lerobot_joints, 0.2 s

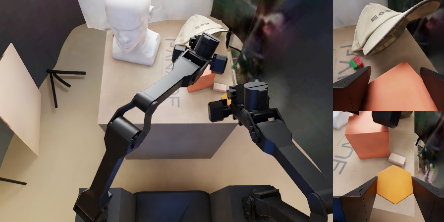R joints 10 69 37 -11 0 0, 335 -189 109, 73 13 -68, 18 -98 0, 45. L joints -39 135 113 -17 -16 -13, 526 -109 104, 75 -24 -61, -30 -95 0, 72. Camera -8 24 785, 41 0 -91, -1 -100 -1
{"right_j1.pos": 10.2, "right_j2.pos": 68.7, "right_j3.pos": 37.1, "right_j4.pos": -10.9, "right_j5.pos": 0.1, "right_j6.pos": 0.0, "right_grip.pos": 52, "left_j1.pos": -38.8, "left_j2.pos": 134.6, "left_j3.pos": 112.7, "left_j4.pos": -17.5, "left_j5.pos": -16.3, "left_j6.pos": -13.5, "left_grip.pos": 83}

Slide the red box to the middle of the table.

{"right_j1.pos": 10.2, "right_j2.pos": 68.7, "right_j3.pos": 37.1, "right_j4.pos": -10.9, "right_j5.pos": 0.1, "right_j6.pos": 0.0, "right_grip.pos": 47, "left_j1.pos": -38.1, "left_j2.pos": 130.5, "left_j3.pos": 104.9, "left_j4.pos": -13.7, "left_j5.pos": -14.3, "left_j6.pos": -11.3, "left_grip.pos": 84}
